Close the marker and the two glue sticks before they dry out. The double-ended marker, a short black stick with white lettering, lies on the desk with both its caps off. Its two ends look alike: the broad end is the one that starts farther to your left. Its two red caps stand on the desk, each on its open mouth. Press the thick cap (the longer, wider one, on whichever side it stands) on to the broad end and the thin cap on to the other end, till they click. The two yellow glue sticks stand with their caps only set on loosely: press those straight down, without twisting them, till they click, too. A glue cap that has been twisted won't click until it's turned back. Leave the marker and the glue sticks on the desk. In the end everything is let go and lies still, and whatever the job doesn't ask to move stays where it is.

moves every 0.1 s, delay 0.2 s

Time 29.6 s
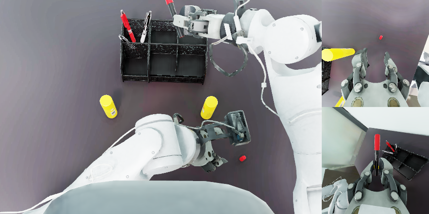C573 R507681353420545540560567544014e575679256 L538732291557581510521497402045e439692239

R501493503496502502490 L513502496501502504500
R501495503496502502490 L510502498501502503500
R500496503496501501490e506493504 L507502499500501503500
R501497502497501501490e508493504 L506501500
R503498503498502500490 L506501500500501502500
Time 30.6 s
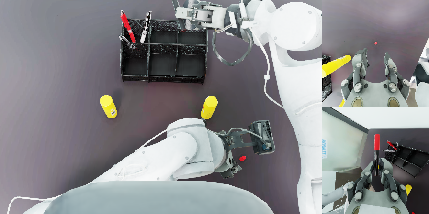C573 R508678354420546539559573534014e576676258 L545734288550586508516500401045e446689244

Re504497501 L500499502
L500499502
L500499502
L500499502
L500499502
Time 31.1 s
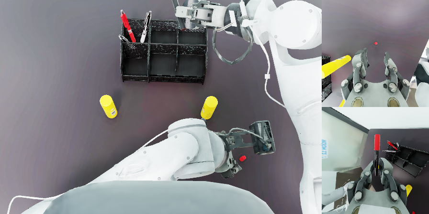C573 R508678355420546539559574534013e577676259 L545734288550586508516500401045e446689244

L500499502
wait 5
L504507501
L508514502
L510521501500501501491
L511521501500501501490
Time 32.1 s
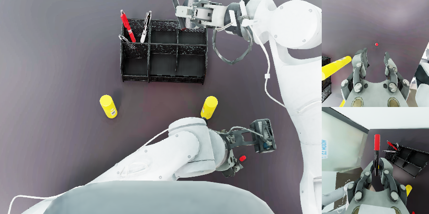C573 R508678355420546539559574534013e577676259 L548738289550586508517499401044e448688244

L509518500500501501493
L507515500
L506512500
L505510500
L504508500e501496507
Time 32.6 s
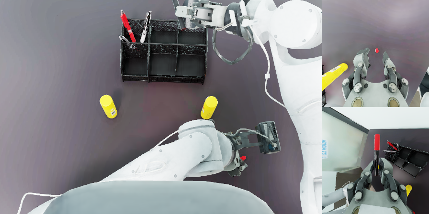C573 R508678355420546539559574534013e577676259 L552745290550586508517499401036e452687246

L503508500e500496508
L501507501
L500506500
L503505499
L503505500
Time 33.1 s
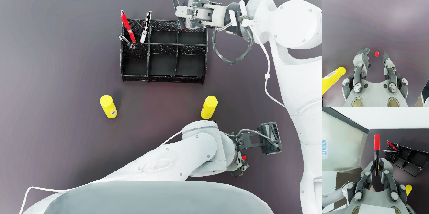C573 R508678355420546539559574534013e577676259 L553748290550586508516499401036e453685247

L502504500501500501463
L500502500501500501463
L500501499500500500476
L500500499500500500486
L499500499500500500486
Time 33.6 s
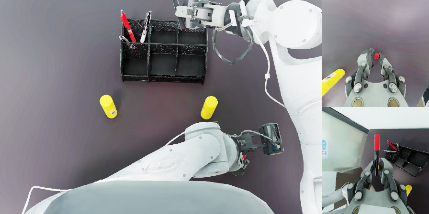C573 R508678355420546539559574534013e577676259 L554749290550586508517500401015e454685247

L499501499500501500486
L499502499
L499502499
hold
hold
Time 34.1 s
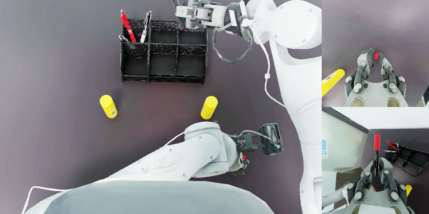C573 R508678355420546539559574534013e577676258 L554749290550586508516500401015e453685247

hold
R496511495496503499490 L499486500
R492521490492505498490 L499472500
R487530485491505498490 L492468505506498498490
R486532484490506498490 L482473509511496496490
R487530485491506498490 L478482506510496496490
R486529485491505498490 L479486504511496496490
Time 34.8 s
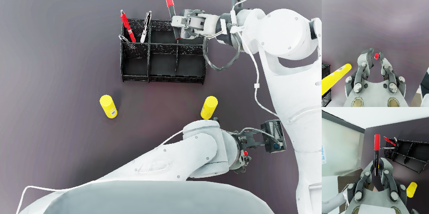C573 R505690350426554540564575516013e575680255 L549737293552584518519509402014e447687246

R485530484490506498490 L478487506512496496490
R486528484491505498490 L478491504511496497490
R490515490496502499490 L475490506513495496490
R496504496 L471488507515495494490
R498500499 L467488508517495494490
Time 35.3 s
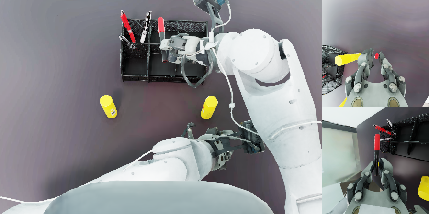C573 R500701345431561538567574502013e573684251 L540731297555574538528526408014e432690241

L468488508517494495490
L471488507516494496490
L473487507516494496490
L475486508517494496490
L476486507517494496490
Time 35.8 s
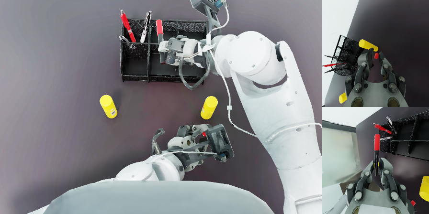C573 R500701345431561538567574502013e572684251 L525723303556552564541550424014e416691233

L478486507517493496490
L480486508517493497490
L482485508516493497490
L483485508516493498490
L485485508517493498490
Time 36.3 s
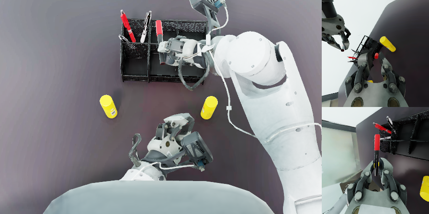C573 R499701345431561538567574502013e572685251 L513712309548521585555568452014e409690227

L486485509517493498490
L487484509516493498490
L488483510516492497490
L488484511516492497490e514507493
L489487512514493498490e514506492
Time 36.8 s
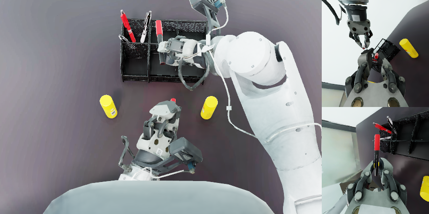C573 R499701345431561538567574502013e572685251 L506703314538494592563575479014e411691225

L491491510510495499490
L494495510506497500490
L496498510503498500490
L497497511e509503495
L497498509502499499490e510504492
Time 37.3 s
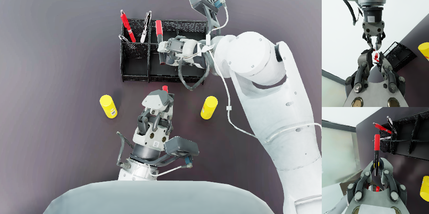C573 R499701345431561538567574502013e572685251 L503699320531478592565576496014e416693224

L496500507
L497501507501498500490
L498499507
L497498507502499500490e508503495
L498498505e508503491
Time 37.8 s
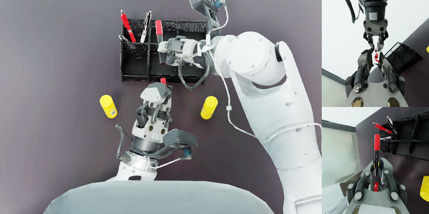C573 R499701345431561538567574502013e572685251 L502698323530475592565576499014e419694222

L498502502
hold
hold
hold
hold
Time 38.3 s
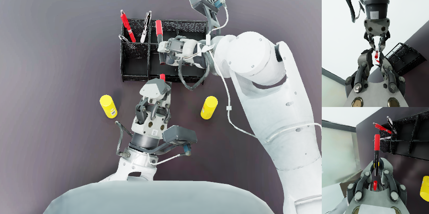C573 R499701345431561538567574502013e572685251 L502698324529475592565576500014e421695222

L500500504501499500490
L501499508503499500490
L501498511503499500490
L501498511e513502499
L500498507e512503494
L498501506
L498503506
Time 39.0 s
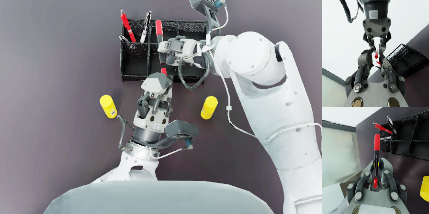C573 R499701345431561538567574502013e572685251 L502698328528472592566575503014e424695222

L499501506
L499499507
L499499508e509501498
L498500509e510502497
L497500505
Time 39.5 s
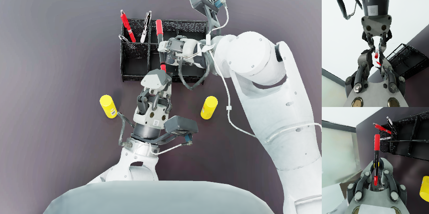C573 R500701345431561539567574502013e572685251 L502698331529472592565576503014e426696222

L498501503
L497501502
L497500502
L497500502
L497500502
L497501502
L497501502
L498500502
L498500502
L498501502
L498501502
L497500502
L497500502500499500524
L498501502500499500524
L498500502500499500520
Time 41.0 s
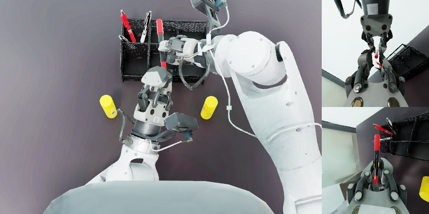C573 R499701345431561538567574502013e572685251 L502698331528472592565576503025e428696221

R502499502 L501499500500500500505
R502499502
R502499502
R502499502
R501499502 L500500487
R501500502 L498502474
R501503496502498499490 L488505468497499498500
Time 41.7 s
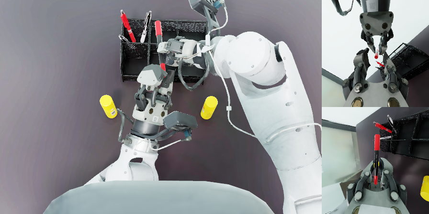C573 R499701344431561538567574502013e573685250 L501698331527471592565576504037e426696219

R500507491503495497490 L478504471494498495500
R500510489503494496490 L476501476493498495500e487497465
R500512485504492495490 L471500484492497494500e487496467
R500515481506490494490 L465498489490496492500
R500516481506490494490 L466498492491496493500
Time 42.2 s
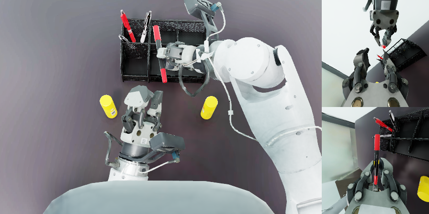C573 R499704339430562535570570514013e575685248 L490699318522480596572570498037e419694206

R499517479506489493490 L467496494490496492500
R499518477507488493490 L465496496488496491500
R500514481505491494490 L472494497492497493500
R501516480505490493490 L472493499491498493500
R499518476508487492490 L468494502487498491500
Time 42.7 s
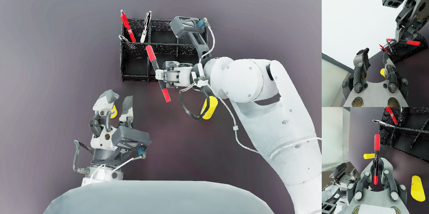C573 R498711330431566529572560535013e580686245 L474697316514495599581558491037e410691198

R499515482505491494490 L476492502492498494500
R500516481505491494490 L478492504492498494500
R500518476508488492490 L473493506487498491500
R499523470508486490490 L465487509486497490500
R498523470508485490490 L466486509487497490500
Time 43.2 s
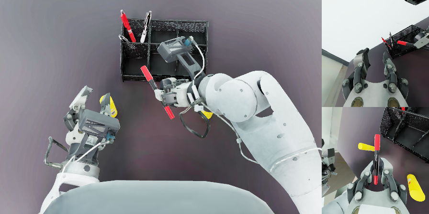C573 R497719319435572524570545556013e584686241 L461694319512516598589543483037e404687196

R499522470509485489490 L479490506493498494500e496498499
R499522470509486489490 L492494502
R498522469508486489490
R498523470508486489490
R498523470509486489490
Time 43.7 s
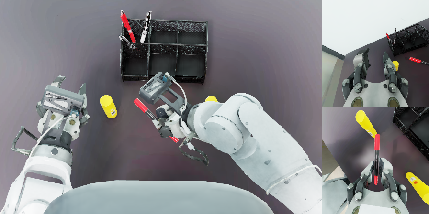C573 R496730305444580520559522578013e588686238 L454691321511523597592535481037e401686196

R498524469509486489490
R498525471507488491490
R498524476506490492490e499505490
R499519483504493494490e498505492
R498516489501496498490
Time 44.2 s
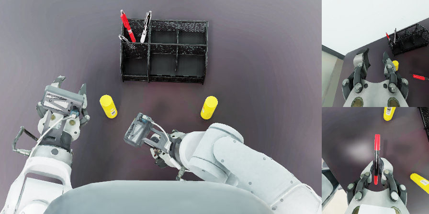C573 R496741294453586522545502589013e590687235 L454691321511524597592535481037e401686196

R499515496
R501516499
R500513498
R500510498
R500509499500500499490
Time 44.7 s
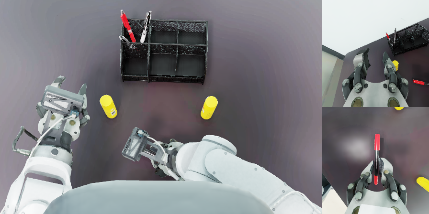C573 R495747291454586521542500591013e589688233 L454691321511524597592535481037e401686196

R500508499
R499507499
R499508500
R500507500
R500504499
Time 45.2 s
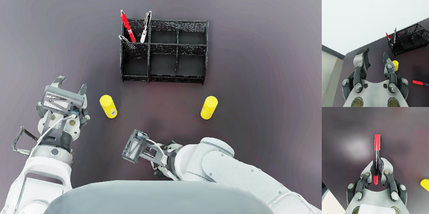C573 R495751291455587521542500591013e588689233 L454691321511524597592535481037e401686196

hold
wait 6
R501501500500500500528
R501501500500500500528
R500500500500500500522
R501500500500500500506
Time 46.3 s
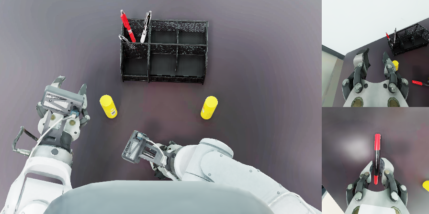C573 R495751290454587521541500591034e588689233 L454691321511524597592535481037e401686196

hold
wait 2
R505491499
R509481497
R511466497
R513458496
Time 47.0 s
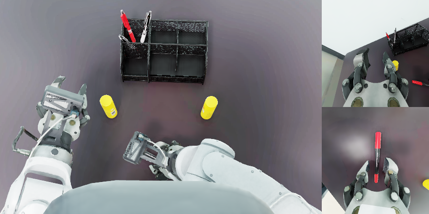C573 R497749289455587520541500591040e591688232 L454691321511524597592535481037e401686196

R514454497
R514454497
R508471500
R502488502
R500497501
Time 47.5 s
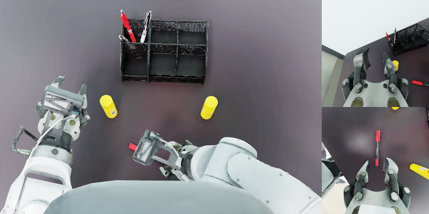C573 R503731287455587520541500591040e597684231 L454691321511524597592535481037e401686196

R499497500
R498497500
R498497500
R498497501
R498497501
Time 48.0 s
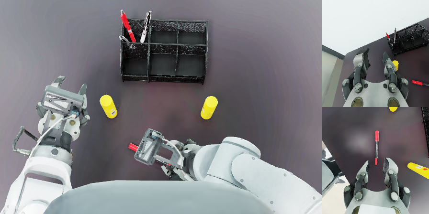C573 R504731287455587521542500591040e598683231 L454691321511524597592535481037e401686196

R498497500
R498497500
R498497501
R498497501
R498497500
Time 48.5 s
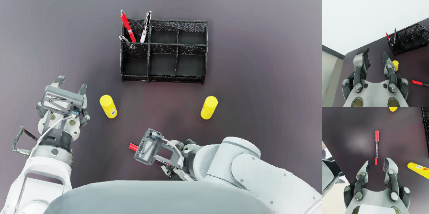C573 R504731287455587521542500591040e598683231 L454691321511524597592535481037e401686196

R498497500
R498497501
R498497501
R498497500
R498497500
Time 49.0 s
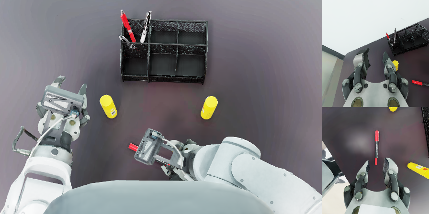C573 R504731287455587521542500591040e598683231 L454691321511524597592535481037e401686196

R498497501
R498497501
R498497500
R498497500
R498497501
done
